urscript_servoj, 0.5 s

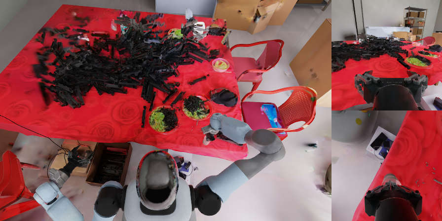R joints -108 -41 50 100 28 -4 -50, 427 -352 41, 0 0 -100, 94 34 0, 4. L joints 91 -71 -102 -117 -27 30 76, 298 447 213, 89 -37 -27, -38 -92 0, 104. Camera -90 -8 1246, 55 -2 -84, 0 -100 3
servoj([-1.8788, -0.7133, 0.8654, 1.7401, 0.4833, -0.0730, -0.8647]) # right
rq_move(246) # right
servoj([1.5952, -1.2362, -1.7771, -2.0499, -0.4674, 0.5286, 1.3200]) # left
rq_move(0) # left

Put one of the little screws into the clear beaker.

servoj([-1.8120, -0.7070, 0.8630, 1.7506, 0.4956, -0.0690, -0.9192]) # right
rq_move(209) # right
